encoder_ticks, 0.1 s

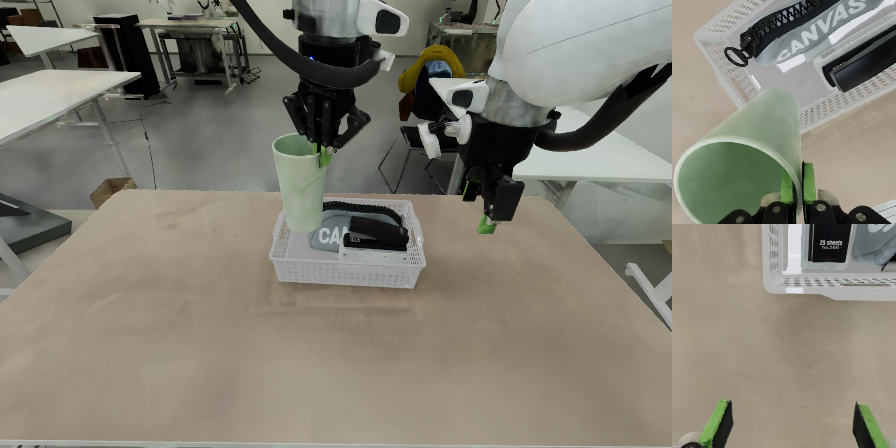R joints 36 -13 -13 -131 -4 118 -59, 443 -229 172, 0 0 -100, 100 -5 0, 82. L joints -25 8 -17 -93 7 100 -10, 468 27 261, 5 7 -100, -51 -85 -8, 5. Camera 26 8 485, 78 -1 -63, 0 -100 2
2453,1895,1902,558,1997,3390,1375,82,1763,2138,1856,991,2129,3188,1930,5

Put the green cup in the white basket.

2453,1895,1902,558,1997,3390,1375,82,1764,2139,1854,986,2129,3194,1930,0
